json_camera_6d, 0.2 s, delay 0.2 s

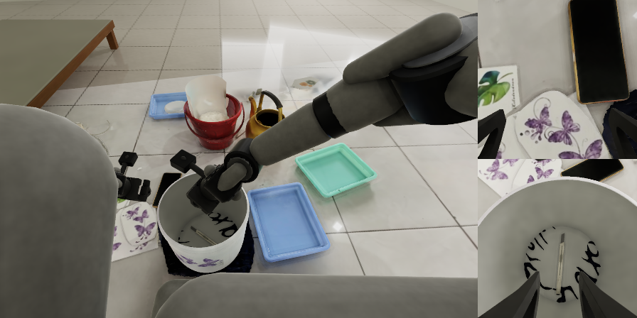R -101 100 599, -46 39 79, 51 -61 60, 34. L -345 106 787, 4 24 97, 99 11 -7, 89. Base. Camera 754, 2 -69 -72
{"right": {"position": [-0.101, 0.100, 0.599], "rotation": [-0.725, -0.684, -0.086, 0.509, -0.615, 0.602], "gripper": 0.034}, "left": {"position": [-0.345, 0.106, 0.787], "rotation": [0.123, -0.964, 0.235, 0.992, 0.110, -0.067], "gripper": 0.089}, "base": [0.000, 0.000, 0.000]}

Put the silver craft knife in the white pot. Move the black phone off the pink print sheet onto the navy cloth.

{"right": {"position": [-0.100, 0.087, 0.592], "rotation": [-0.711, -0.696, -0.100, 0.514, -0.610, 0.603], "gripper": 0.035}, "left": {"position": [-0.350, 0.103, 0.783], "rotation": [0.123, -0.965, 0.234, 0.992, 0.110, -0.067], "gripper": 0.090}, "base": [0.000, 0.000, 0.000]}
